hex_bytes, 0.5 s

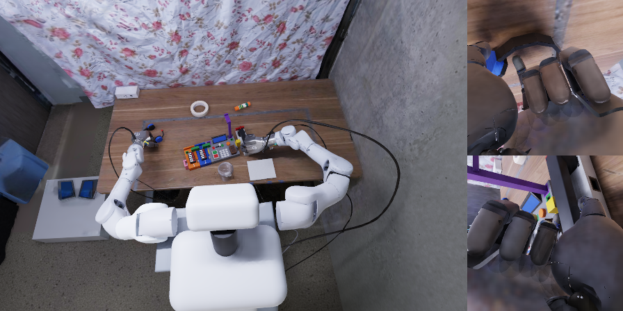R 56 1250 745, -37 62 70, 93 16 34, 34, tips -47 -133 237, -46 -177 241, -20 -140 138, -1 -142 133, 16 -149 128. L -489 1284 777, 11 99 9, -64 0 77, 32, tips -86 141 213, -85 186 218, -43 152 124, -25 150 119, -8 162 112. Camera 1305, -1 88 47, 100 1 0

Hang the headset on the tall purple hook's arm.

8008008008008008009B2800800800800800800800800800800800800800800800807803853800800800ABF800800800800800800800800800800800800800800800
